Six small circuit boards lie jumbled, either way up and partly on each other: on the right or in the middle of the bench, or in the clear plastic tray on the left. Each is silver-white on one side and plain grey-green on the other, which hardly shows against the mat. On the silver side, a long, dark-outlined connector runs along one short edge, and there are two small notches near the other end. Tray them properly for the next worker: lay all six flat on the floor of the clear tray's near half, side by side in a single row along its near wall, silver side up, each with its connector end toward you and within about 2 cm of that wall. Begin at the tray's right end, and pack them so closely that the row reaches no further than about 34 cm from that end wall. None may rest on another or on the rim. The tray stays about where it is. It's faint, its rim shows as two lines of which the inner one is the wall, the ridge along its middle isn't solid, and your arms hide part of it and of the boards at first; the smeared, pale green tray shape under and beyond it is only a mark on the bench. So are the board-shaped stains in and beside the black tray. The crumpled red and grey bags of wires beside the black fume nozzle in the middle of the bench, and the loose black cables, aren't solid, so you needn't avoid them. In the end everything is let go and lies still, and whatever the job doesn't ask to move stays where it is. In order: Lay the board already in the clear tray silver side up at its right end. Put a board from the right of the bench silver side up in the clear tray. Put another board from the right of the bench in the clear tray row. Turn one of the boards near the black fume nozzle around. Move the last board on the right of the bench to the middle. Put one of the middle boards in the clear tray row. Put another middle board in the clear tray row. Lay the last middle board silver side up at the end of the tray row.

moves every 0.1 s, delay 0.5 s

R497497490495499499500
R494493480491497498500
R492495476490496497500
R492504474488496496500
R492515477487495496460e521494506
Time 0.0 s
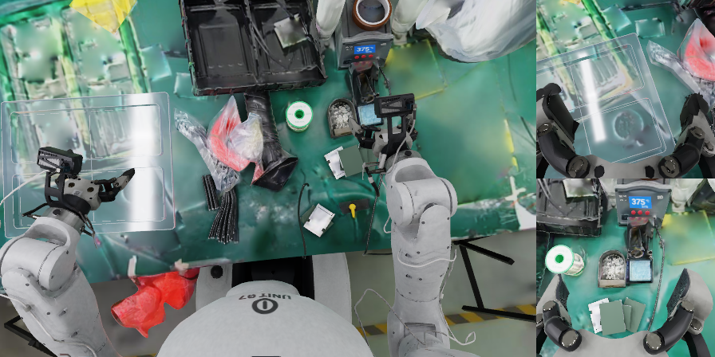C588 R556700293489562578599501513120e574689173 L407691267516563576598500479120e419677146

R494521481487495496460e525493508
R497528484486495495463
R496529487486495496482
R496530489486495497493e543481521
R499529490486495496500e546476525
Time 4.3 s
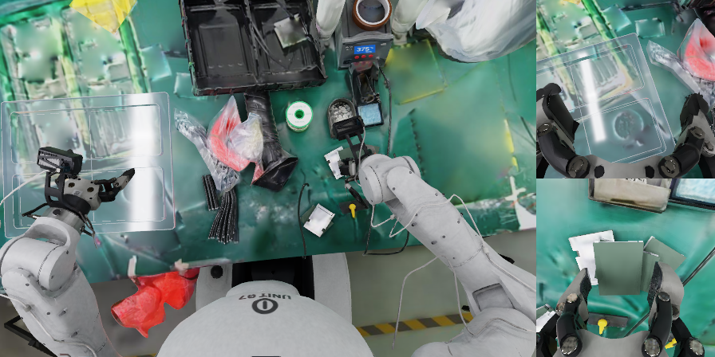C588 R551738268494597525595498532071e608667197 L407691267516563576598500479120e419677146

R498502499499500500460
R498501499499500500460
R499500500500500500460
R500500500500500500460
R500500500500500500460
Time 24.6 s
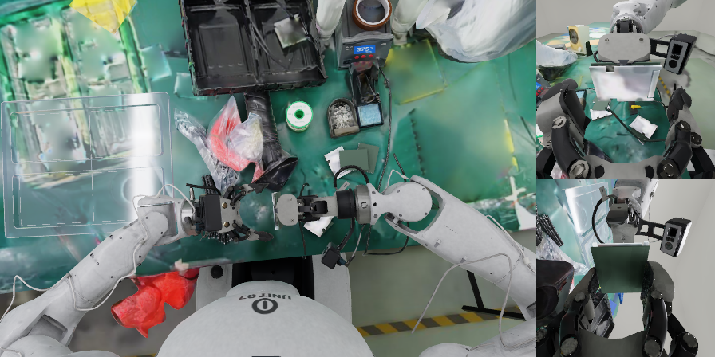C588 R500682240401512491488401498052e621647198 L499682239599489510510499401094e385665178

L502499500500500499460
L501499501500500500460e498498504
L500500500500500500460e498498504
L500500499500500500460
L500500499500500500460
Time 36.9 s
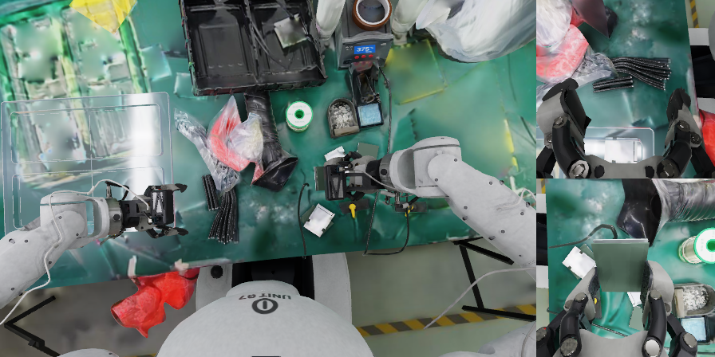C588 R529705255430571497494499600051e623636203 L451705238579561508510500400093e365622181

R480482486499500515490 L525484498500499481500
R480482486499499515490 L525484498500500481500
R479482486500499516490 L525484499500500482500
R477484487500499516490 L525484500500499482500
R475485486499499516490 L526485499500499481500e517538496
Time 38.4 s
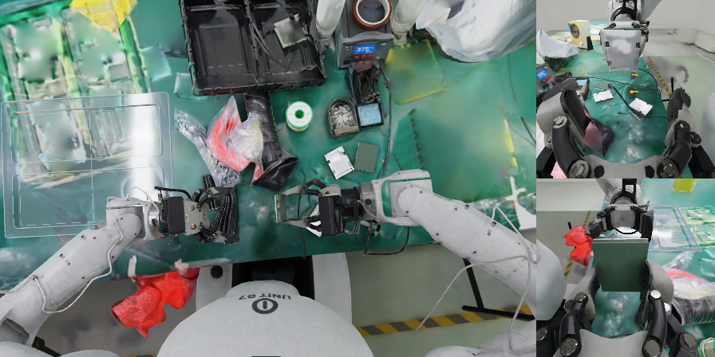C588 R502684240401516494493498600051e622642200 L481685237599490510510498401093e374652180

hold
hold
hold
hold
hold
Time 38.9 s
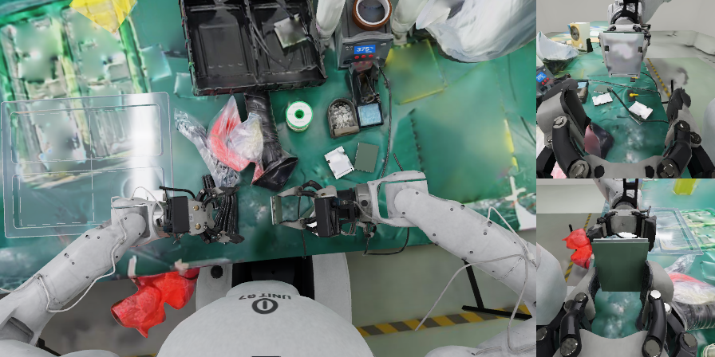C588 R500683240401515493493499600051e622643201 L484684237599489510510498401093e375653181

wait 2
R500500500478503499490 L506499500
R500500500456507498490 L511499501
R501499500449507498490 L514498500
R501499500447507497490 L514498501
R501500501445507497490 L514497501
R501499500443507497490 L514497501
R501499499442507497490 L514498500
R500499499443507498490e499504498 L514498500
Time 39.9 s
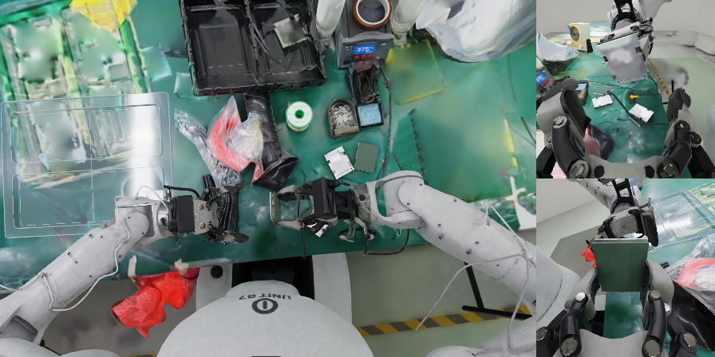C588 R500683239401515493499538593050e621643202 L487684238599489510510498401093e377655181

R500499500469504499490e499505496 L513498501
R500498500493501500490 L512497501
L510498500
L506498500
R501499502 L505499500
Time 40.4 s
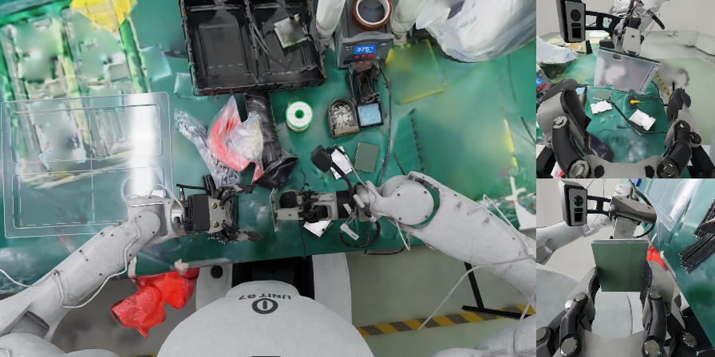C588 R500683238402517490516598508050e621641204 L495683238599490510510498401093e380659182

R501499502 L505499500
L506499500
L504499500
L504499500
L504500500e505505497
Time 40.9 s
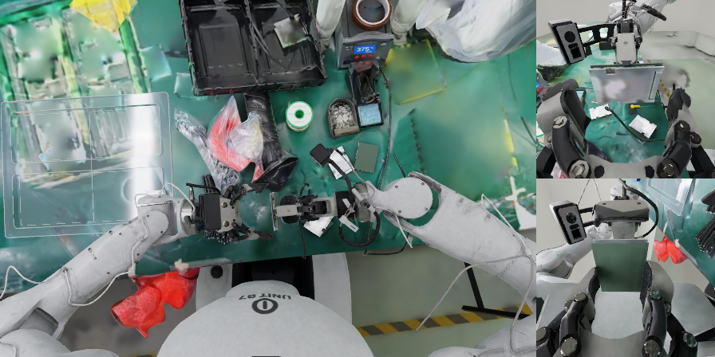C588 R500682238402516490516599502050e621642203 L499682239599489510510498401093e382662183

L503499500500500499460
L501500500500500499460
L499502500500500500460
L499502500500500500460
L499502500500500500460
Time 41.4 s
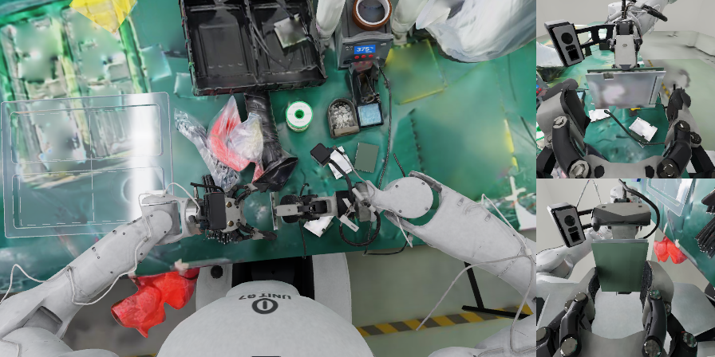C588 R500682238402516490516599502050e621642203 L501682239599489510510498401093e383663184

L499502499499500501460
L499502499
L499502499
L499502499
L499502499
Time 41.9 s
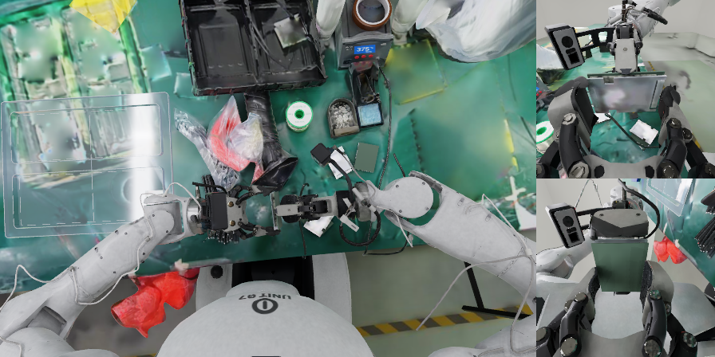C588 R500682238402516490516599502050e621642203 L502681239599488510510499401074e384664183

L499502499
L499502499
L499502500
L499502500
R500500500501500500521 L499502500
R500500500501500500521 L500502500
R500500500500500500518
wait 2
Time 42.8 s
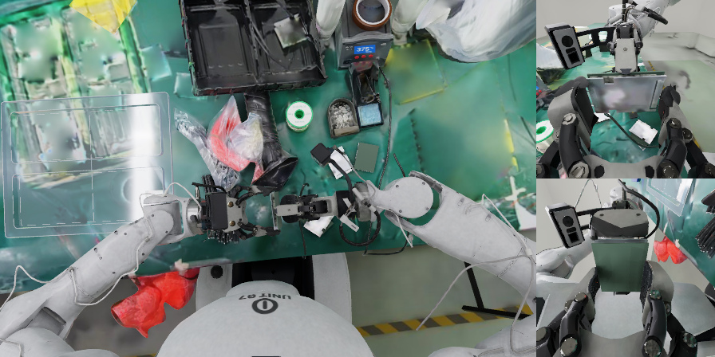C588 R500682238402516490516599502050e621642203 L502681239599488510510498401074e384664183

hold
hold
R512499501502499499500 L492500500
R523499501504498498500 L484502499501500501490
R525502505509495494500 L478507500500500506490
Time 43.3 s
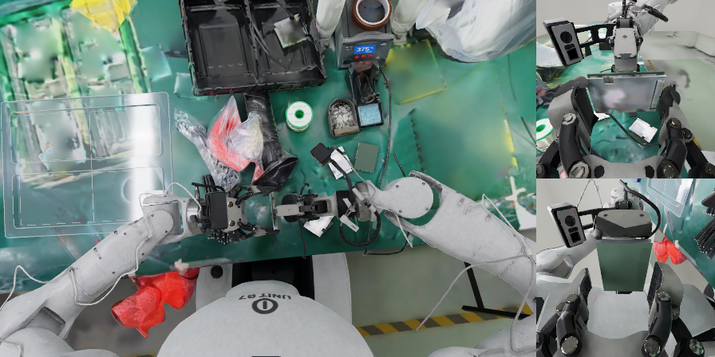C588 R500682238402516490516599503070e621642203 L502682239599489510510498401074e384664183

R520506506513491491500 L476508500500500510490
R516506508515491491500 L475508500500500512490
R515507508515491491500 L476509500500500512490
R514508507515490491488 L477509500500500512490
R514508508515490491488 L477509500499501512490
R513509508515490491492 L476510500500501512490
R512509508515491492500 L476510501500500512490
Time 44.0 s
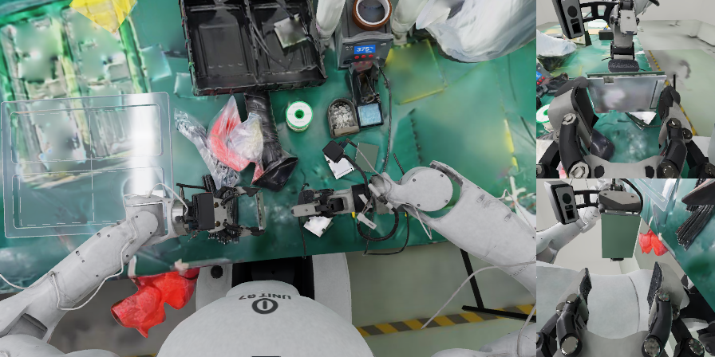C588 R511684240406529483525594522070e623638202 L491685239599501510510498401074e377655182

R512509507515490492500 L477510501500500512490
R513510507514490491500 L477510500500501512490
R512510508514491491500 L477510500500501512490
R512510508515490491500 L477510501500500512490
R511510507515490491500 L477509502500500512490
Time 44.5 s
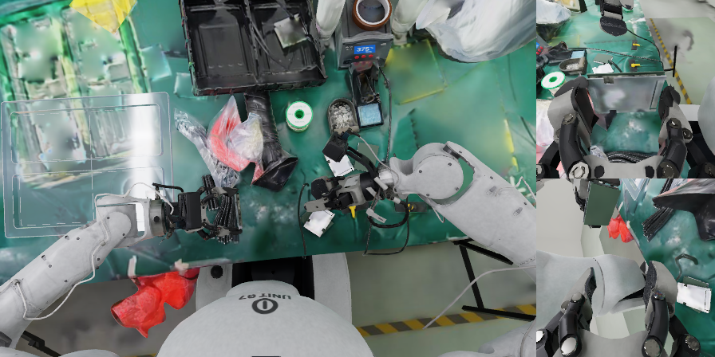C588 R518690244415548478532579552059e623637204 L479691239597523510510499401074e370643181

R511510507515490491500 L477509502500500512490
R511510506514490491500e499504501 L477509502500501512490
R511510507514490491500e499505501 L477509501500501512490
R510511506514490492500 L477509502500500512490
R510511505514490491500 L478510502500500512490
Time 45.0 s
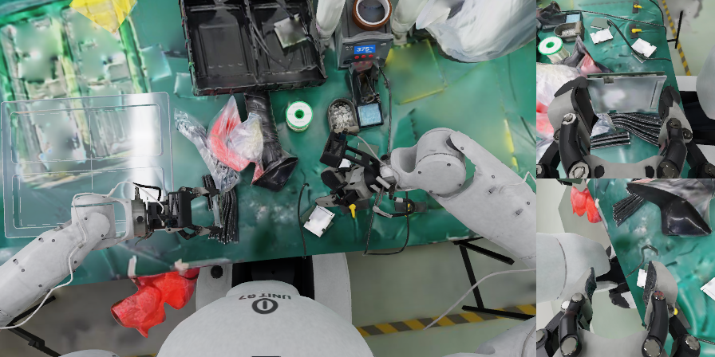C588 R525695248427565479532559574059e622636206 L468697238590542509510499401074e367633181

R510511505514490491500 L478509502500501512490
R511510506514489491500 L477509501500501511490
R512511506514490491500 L477509502501501511490
R511511506514490492500 L477510502500500512490
R511512504511488493500 L477509502500500512490
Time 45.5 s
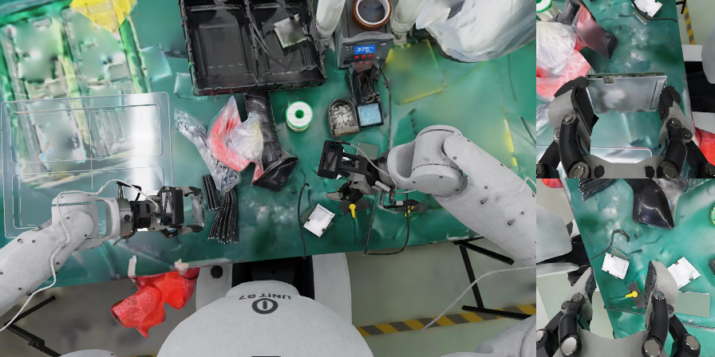C588 R531701252442581488524531592059e622636207 L456703238578561508510499401074e365624181

R511513503508486493500 L478509502500501512490
R511513504505484494500 L478509502500501512490
R511513504503482495500 L478508502500500512490
R512513506503482495500 L478509502500500512490
R511512507504482495500 L478509502500501511490
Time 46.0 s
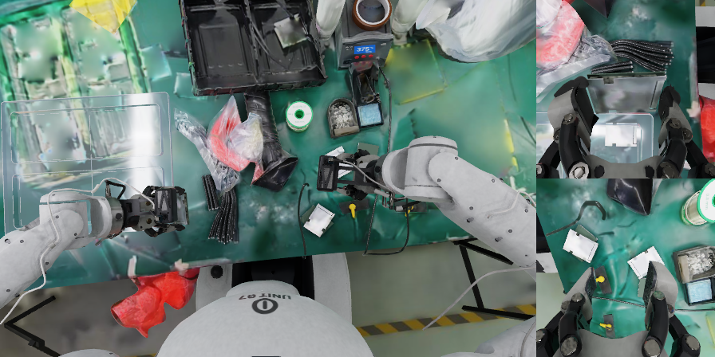C588 R538706258456590502508501600059e622636206 L444709238563577506510500400074e364619181

R511512507503482495500 L479509502500501511490
R511512506503482495500 L477510503500500512490
R514511508504482494500 L478509503500500512490
R517510509504481493500 L478510503500500511490
R516511508504481493500 L479510503500500511490
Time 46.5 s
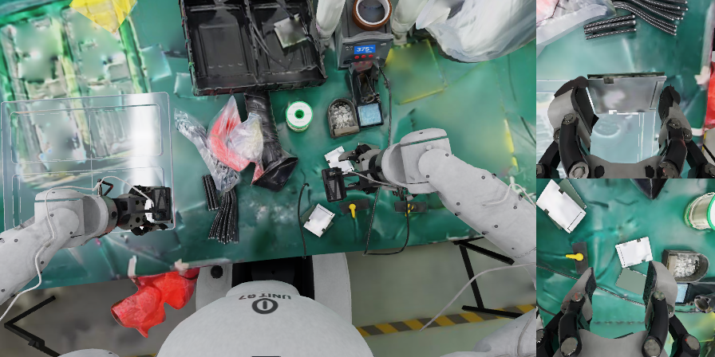C588 R545713262466594499472491596059e620635211 L431716238543590504509500400074e364618181

R515511508504481493500 L478511502500500512490
R514512507503482493500e489484517 L479512502500500511490
R514512506503482494500 L479513502500500511490
R514512506503481494500 L480514502500500511490
R513512506503481494500 L481514502500501511490
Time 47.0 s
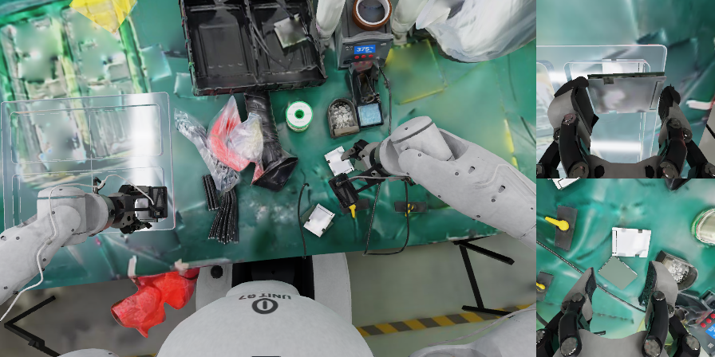C588 R549718265474596496444489582059e617625219 L419721238523597503508501400074e364620181

R512513506503482494500e484482518 L486515501499500507490
R513513506503482494500e482480519 L491516501
R516513506504481493500 L495510501
R513512505503483494500 L499504500
R508509501501489496500 L501500500
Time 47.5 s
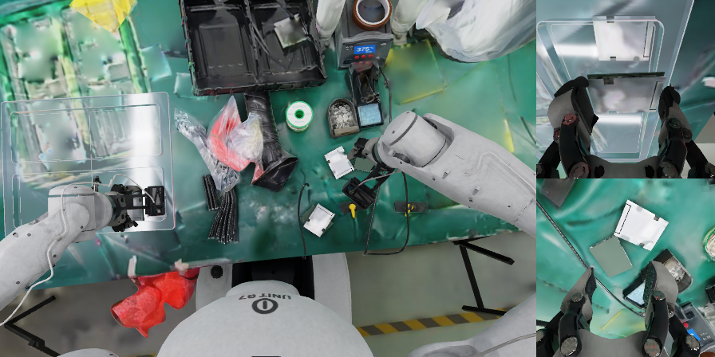C588 R556724270487599496416491554059e611618227 L407729238500600501507501400074e365626182

R505508502501495498500
R505508501501497498500e491495508
R505509500500497498500e490495508
R505507501500497498500
R504506501
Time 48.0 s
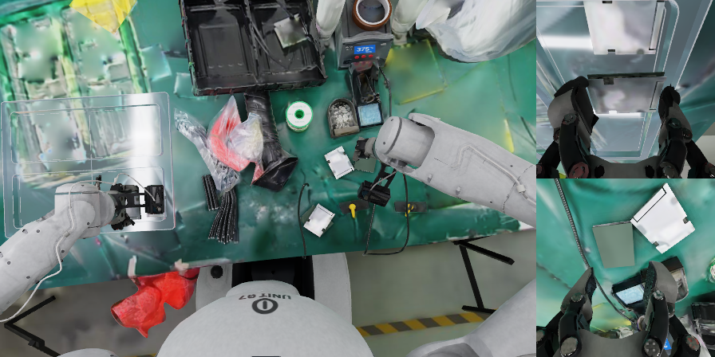C588 R560730273495600500404495528059e605613233 L405733238498600501508501400074e366630182

R503507498500498499500
R503508499500497499500
R503507499
R502504498
R501503498e496498503
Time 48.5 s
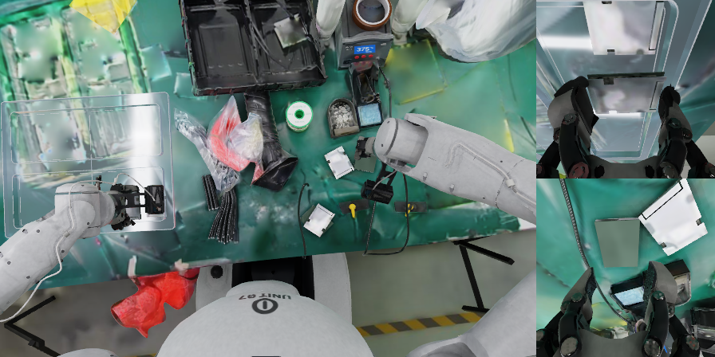C588 R562733275497600501403497523059e601612235 L405733238498600500508501400074e366630182

R501502498e496498503
R502501500
hold
hold
hold
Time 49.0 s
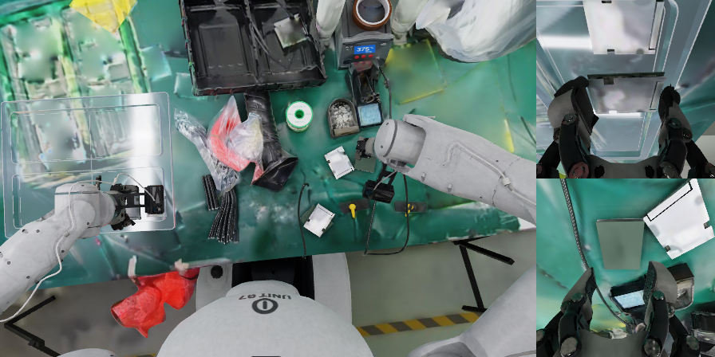C588 R562735275497600501402497520059e601612236 L404733238498600500508501400074e366630182

hold
L500503500
L499505500
L499506499
R500502500 L499506498
R500505500 L499507498
R500506500 L499507498
R500505500 L500506498
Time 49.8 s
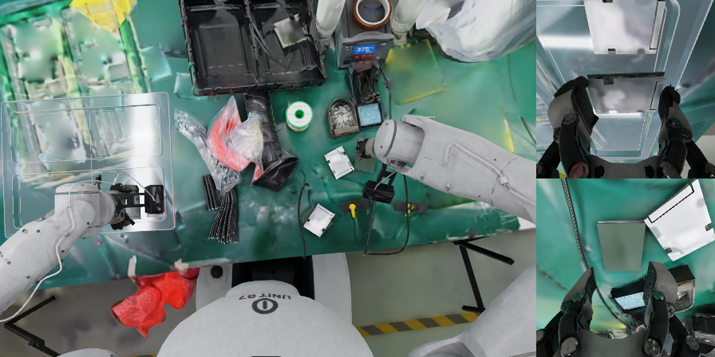C588 R563735275498600501402498520059e600612237 L404734239498600501508501400074e366631182

R500505500 L500506498
R499506500 L500506498
R499506500 L500507498
R499505501 L500506497
R499504501 L500506497e500499503
